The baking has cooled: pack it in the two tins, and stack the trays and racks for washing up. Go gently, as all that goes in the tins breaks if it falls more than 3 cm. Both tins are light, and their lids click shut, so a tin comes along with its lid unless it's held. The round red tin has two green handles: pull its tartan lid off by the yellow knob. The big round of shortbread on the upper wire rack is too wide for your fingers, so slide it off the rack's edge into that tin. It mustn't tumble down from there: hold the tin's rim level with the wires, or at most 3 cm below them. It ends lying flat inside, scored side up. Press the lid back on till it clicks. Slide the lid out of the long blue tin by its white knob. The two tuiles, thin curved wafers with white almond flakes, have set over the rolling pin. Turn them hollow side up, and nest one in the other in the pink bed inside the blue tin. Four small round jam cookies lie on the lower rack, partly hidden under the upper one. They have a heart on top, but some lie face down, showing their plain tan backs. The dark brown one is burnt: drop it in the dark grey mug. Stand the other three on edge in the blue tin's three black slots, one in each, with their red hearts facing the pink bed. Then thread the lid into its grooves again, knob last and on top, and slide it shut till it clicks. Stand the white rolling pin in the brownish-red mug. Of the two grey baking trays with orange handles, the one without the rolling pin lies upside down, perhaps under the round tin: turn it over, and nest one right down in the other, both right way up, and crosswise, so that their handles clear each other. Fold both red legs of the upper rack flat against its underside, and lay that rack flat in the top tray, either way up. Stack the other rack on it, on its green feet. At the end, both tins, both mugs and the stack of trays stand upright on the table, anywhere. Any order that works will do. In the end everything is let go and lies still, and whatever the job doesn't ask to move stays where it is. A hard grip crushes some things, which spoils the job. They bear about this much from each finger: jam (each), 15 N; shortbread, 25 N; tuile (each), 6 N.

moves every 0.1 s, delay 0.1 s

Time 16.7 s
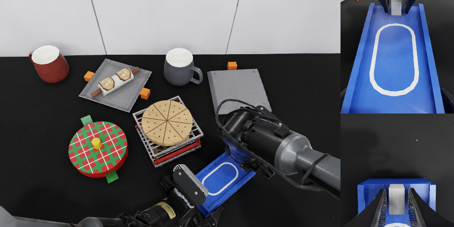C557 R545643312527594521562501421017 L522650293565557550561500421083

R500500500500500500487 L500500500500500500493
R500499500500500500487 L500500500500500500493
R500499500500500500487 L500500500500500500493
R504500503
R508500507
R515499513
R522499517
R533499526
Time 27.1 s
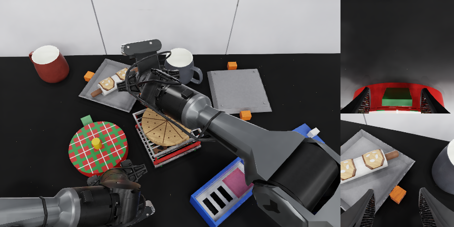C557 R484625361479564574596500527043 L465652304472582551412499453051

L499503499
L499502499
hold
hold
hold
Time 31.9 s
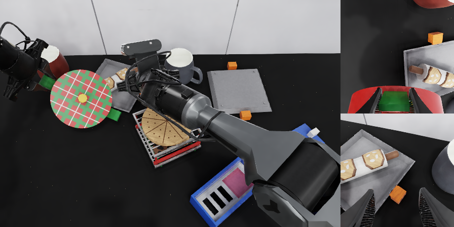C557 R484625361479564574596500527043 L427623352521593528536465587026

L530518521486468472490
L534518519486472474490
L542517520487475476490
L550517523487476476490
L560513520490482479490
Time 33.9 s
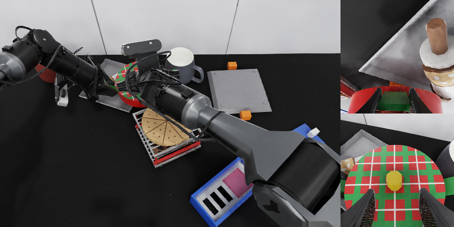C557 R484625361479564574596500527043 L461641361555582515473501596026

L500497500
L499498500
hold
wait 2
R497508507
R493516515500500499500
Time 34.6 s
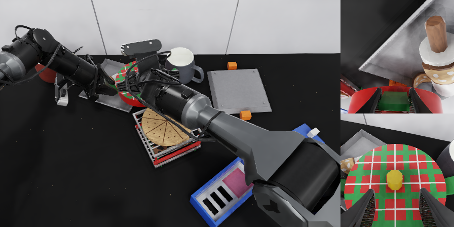C557 R483625361479564574596500527043 L461641362555582515473500596026

R492519518
R493520518
R497517517
R499514517
R501510513
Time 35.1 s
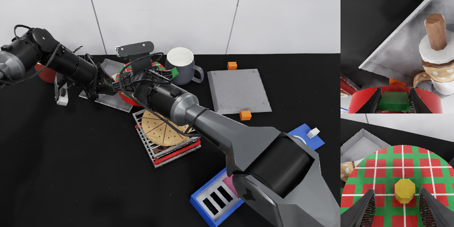C557 R479631366479564574596500528043 L461640362555582515473500596026

R503506508
R503503504
R503502504
R503502504
R503502503
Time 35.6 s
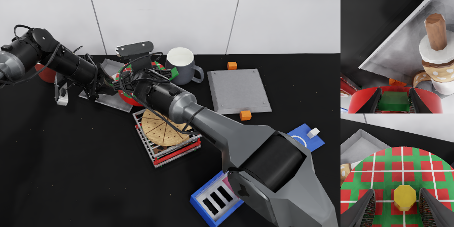C557 R479633368479564574596499528043 L461640362555582515473500596026

R503502503
R502502502
R501502501
hold
hold
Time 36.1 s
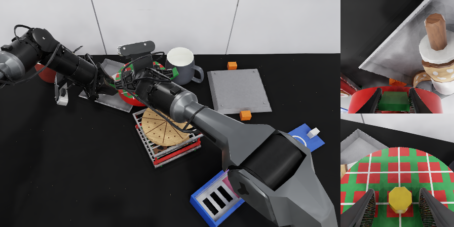C557 R480633369479564574596499528043 L461640362555582515473500596026

hold
R501499501
R503498502
R503499502
R502498501
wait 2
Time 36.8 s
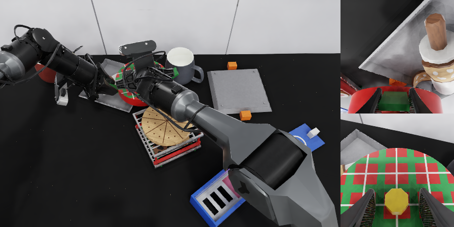C557 R481633370479564574596499528043 L461640362555582515473500596026

hold
R500499500501500499460
R500498500501500500460
R500498500501500500472
R501499500501500499481
R501499500500500499481
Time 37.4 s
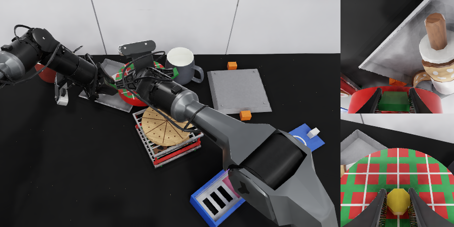C557 R480633370479564574596499528020 L461640362555582515473500596026

R501499500500500500481
R501494499
R501489499
R501485499
R501480499
R501471499
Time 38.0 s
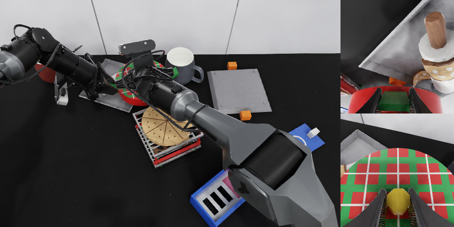C557 R480633370479565573596499528020 L461639362556582516473500596026

R501463499 L500502500
R502459494501500499490 L499504500
R502456489501499498490 L498506501
R501450470501497495490 L498507501
R501450452500495491490 L498505501
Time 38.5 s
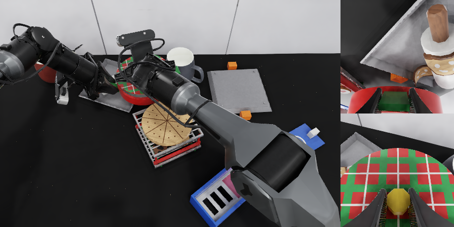C557 R482624368483567572596495527020 L462639361556581515474500597026

R498460433498490489490
R495471422497486487490
R493485423498483489490
R491494427499480492490
R486507430500477496490
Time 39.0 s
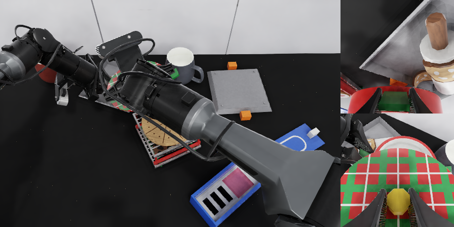C557 R481610341481571568589484542020 L461640361555582515474500596026

R480515432501473500490
R475527432501470505490
R472535432501468508490
R474542432499469511490
R478545432497470512490
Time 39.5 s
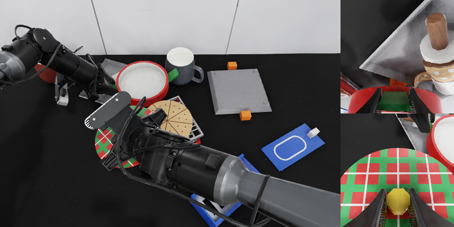C557 R475621314457571556568484572020 L461640361555582515474500596026

R485545436496473513490
R491543439495476512490
R495535451495481511490
R497528461497485509490
R497522477499491506490
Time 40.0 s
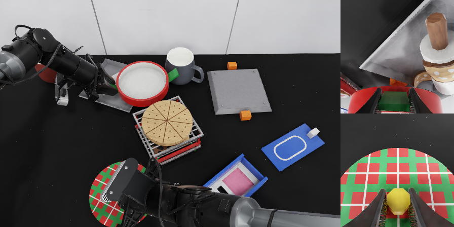C557 R472641290433567532541497591020 L461640361555582515474500596026

R497521488499496504490
R497520495
R497519497
R497512498
R498506499
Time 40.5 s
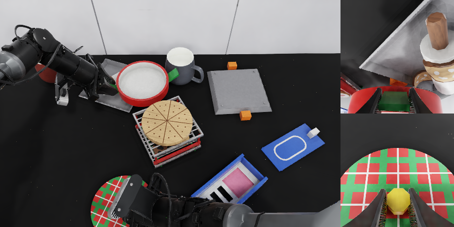C557 R472649286429565527536500593020 L461640361555582515474500596026

R498502499
R498501498
R498501498
R498502498
R499501498
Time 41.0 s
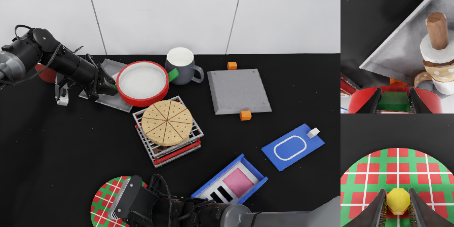C557 R471650286429565528536500593020 L461640361555582515474500596026

R500501498
hold
hold
hold
hold
R500500500500500500517
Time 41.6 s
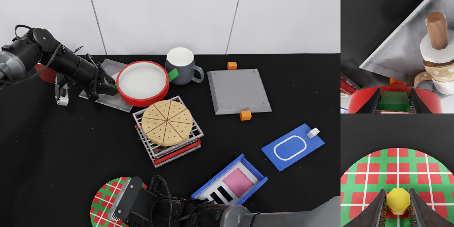C557 R471650286428564527536500593020 L461640361555582515474500596026

R500500500500500500517
R500500500500500500513
hold
R509495497
R516489494
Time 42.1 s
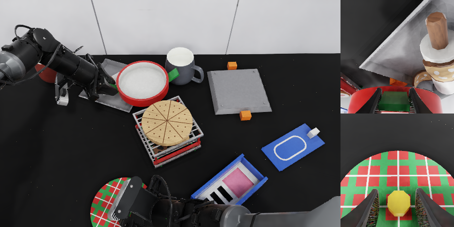C557 R471650286428563527536500593035 L461640361555582515474500596026

R521485495500501498500
R522485496499502497500
R522486508499508492500
R523486521498513487500
R529480531494520481500
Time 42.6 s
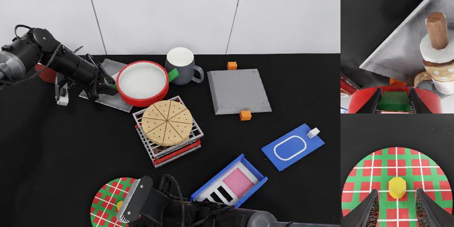C557 R478644285431566530539499592035 L461640361555582515474500596026

R533472537490526478500
R541468533484530477500
R546469526478531477500
R546475521477529481500
R543481519478526485500
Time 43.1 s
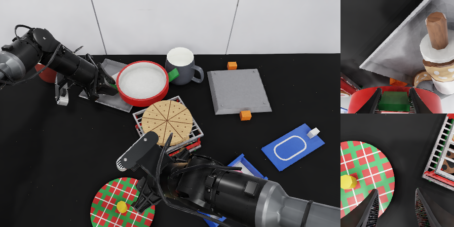C557 R490632297464587535567498574035 L461640361555582515474500596026

R543493524481524488500
R544501529484524490500
R539503525487520493500
R533503518489515494500
R520502509493509496500
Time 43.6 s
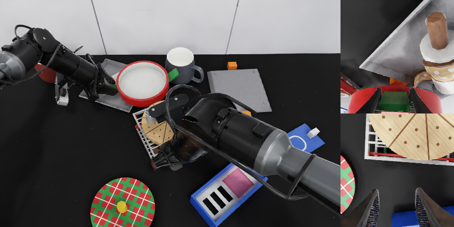C557 R507629309486597521588502548035 L461640361555582515474500596026

R511501503496505498500
R506500500498502498500
R505500500498502498500
R505500500498502498500
R505500500
R504500501
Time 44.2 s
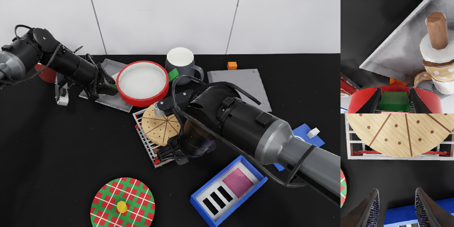C557 R509629309489598518589502545035 L461640361555582515474500596026

R502500501
hold
hold
hold
R499508503498500499500 L502501495
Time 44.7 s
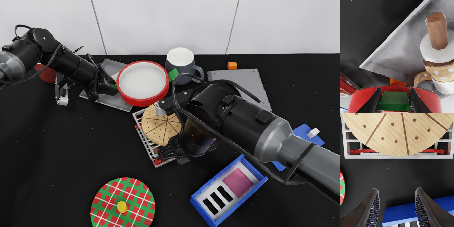C557 R509629309489598518590502544035 L461640361555582515474500596026

R498517506496500497500 L504502490
R497520508496500496500 L505504486
R496518509497500496500 L506505484499500500490
R494510512 L506504487
R493504514501499500500 L506503492
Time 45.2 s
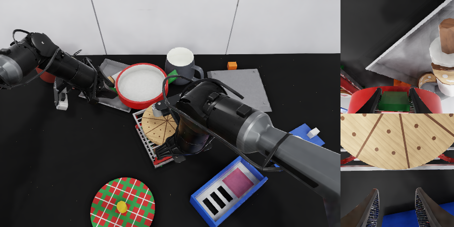C557 R508635312493599513590500543035 L461640358555582516471501596026

R493500516 L505502495
R492499517503499501500 L504502496
R491499519503499501500 L504502496
R490499522503498501500 L504502495
R489499525504498501500 L503502496
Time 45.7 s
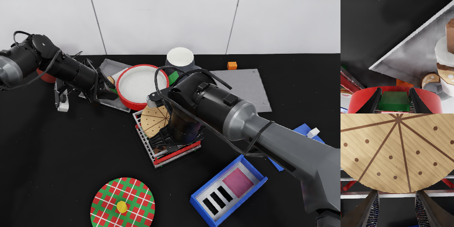C557 R505636318493599515591501542035 L462640358555582517471500596026

R488499527505498502500 L503502496
R487498527505498502500 L502501496
R487498527505498502500 L501500497
R487498528506498502500
R487498527506498501500
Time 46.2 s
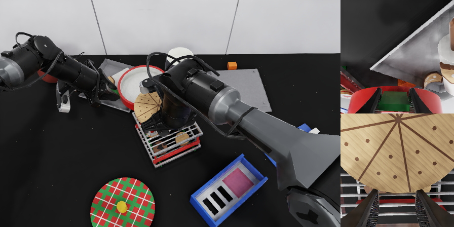C557 R500636328490598518591501542035 L463641357555582516472500596026

R487498527506498501500
R488498528506498502500
R490498526506498502500
R490498525506499501500
R490498523506499501500
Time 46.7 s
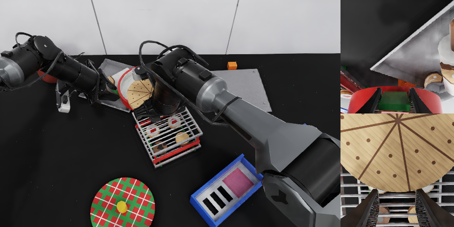C557 R495636338487596523590502543035 L463641357555582516472500596026

R491498521506499501500
R492498520505499501500
R493498519505499501500
R496499514504498501500
R499499508503498500500
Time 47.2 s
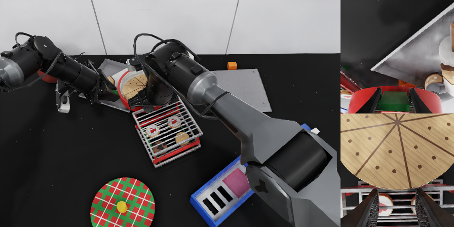C557 R491636345485595528591502542035 L463641357555582516472500596026

R499497505503498500500
R499497505503499500500
R499497504503499500500
R499497504503499500500
R499498504
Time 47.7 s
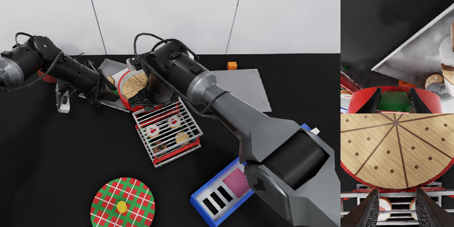C557 R491636346485595529590501543035 L463641357555582516472501596026

R499498502
hold
hold
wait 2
R500490498502499502508
R501480496503499503508 L499499501
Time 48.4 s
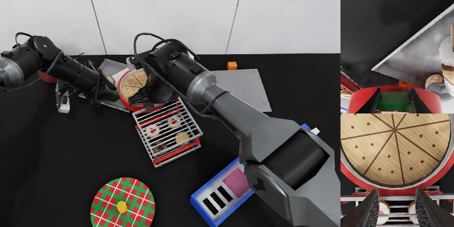C557 R491636347485594530590500544037 L463641357555582516472501596026

R502472494504499504500
R502469493504499504500
R500477489502495503500 L495492502
R498487484501490501500 L490485503
R493498471500480501500 L489476503502500500490
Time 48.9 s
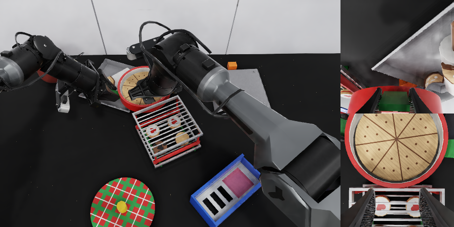C557 R491626346480591536588501547043 L463640357555582515473500596026

R489504460500471502500 L488471503504499500490
R485507450500464504500 L486471497503497500490
R481508444500459505500 L484473491501495500490
R480509439500457506500 L479475476500490500490
R481510437500457507500 L475477463498486500490
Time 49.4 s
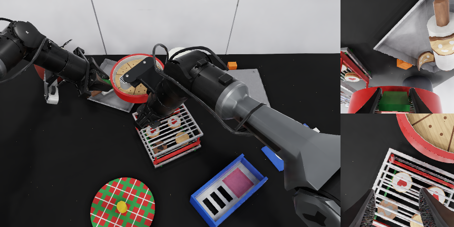C557 R488628330465591523560502580043 L459628355556580520471497596026

R482512436500457507500 L472481455498483500490
R483513435500458508500 L471484454499481500490
R484516435500458508500 L470492453499480500490
R486518435500458509500 L470499452499480501490
R488520442501462509500 L471510454499480501490
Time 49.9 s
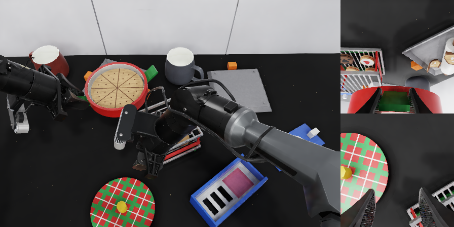C557 R482634305450587497502505600043 L450620334552581528452500588026

R490520449501466508500 L471519456499480501490
R493517461501475506500 L473531461500482500490
R495515471501482504500 L474539464500483500490
R497511482499491502500 L478546470500485500490
R499508489498496501500 L481550475501487501490
